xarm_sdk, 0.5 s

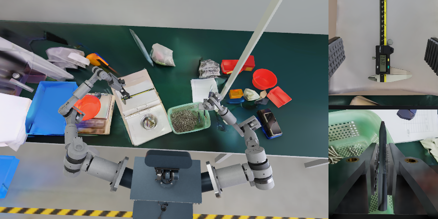R 504 -261 138, 43 -14 -89, -3 -99 14, 7. L 609 326 155, 18 -37 -91, -89 -45 1, 79. Camera -131 14 1319, 45 1 -89, 5 -100 1
right.set_servo_cartesian([504.1, -261.5, 137.5, 170.9, -25.3, 2.2])
right.set_gripper_position(73)
left.set_servo_cartesian([609.3, 325.8, 155.5, 179.5, -24.5, -63.0])
left.set_gripper_position(833)

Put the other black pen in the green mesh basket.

right.set_servo_cartesian([481.8, -222.6, 72.4, 169.9, -25.3, 5.3])
right.set_gripper_position(0)
left.set_servo_cartesian([609.2, 326.1, 155.5, 179.5, -24.5, -63.0])
left.set_gripper_position(848)
